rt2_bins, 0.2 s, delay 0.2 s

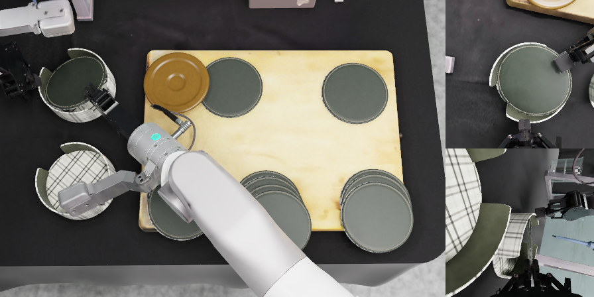R 485 26 54, 63 69 -37, 25 27 93, 3. L 512 128 44, 7 -25 -97, -96 -27 0, 0. Camera 157 -201 873, 29 3 -96, 3 -100 -2

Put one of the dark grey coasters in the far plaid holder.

0 128 128 125 128 128 128 181 128 128 128 128 128 128 255
